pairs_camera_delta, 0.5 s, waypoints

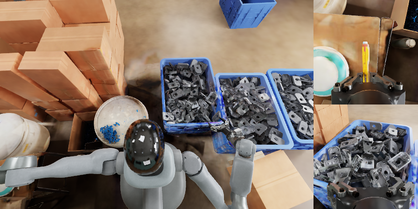R 424 116 1074, -29 -45 84, 93 -33 15, 97. L -895 468 930, 1 42 91, 96 -26 12, 14. Camera 1570, 0 -42 -91

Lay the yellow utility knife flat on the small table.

L: position x=-3 y=+10 z=+1 rotation rx=+0.0 ry=-0.5 rz=-0.5 grip=-14
